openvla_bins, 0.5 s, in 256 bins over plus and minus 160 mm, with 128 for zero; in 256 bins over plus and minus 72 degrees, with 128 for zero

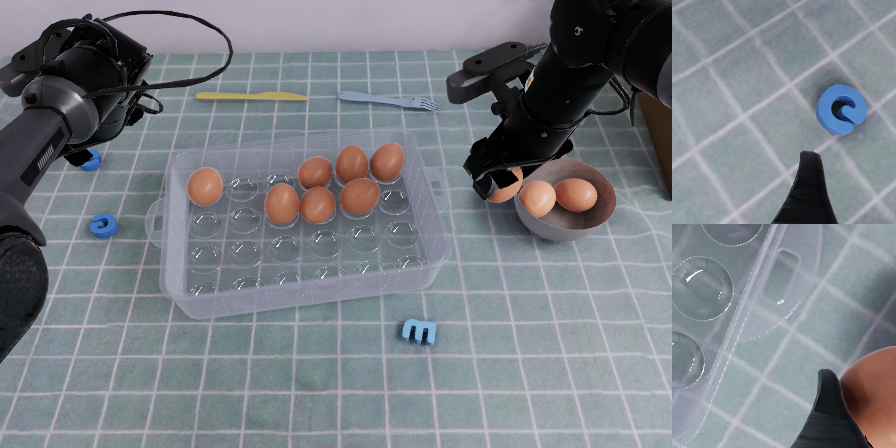R 183 -53 604, -9 45 89, 85 -43 30, 48. L -307 -108 686, -45 19 87, 59 -67 45, 55. Camera 543, -2 -61 -79

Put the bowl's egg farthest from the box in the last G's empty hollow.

50 118 135 146 104 82 109 128 128 128 128 128 128 139
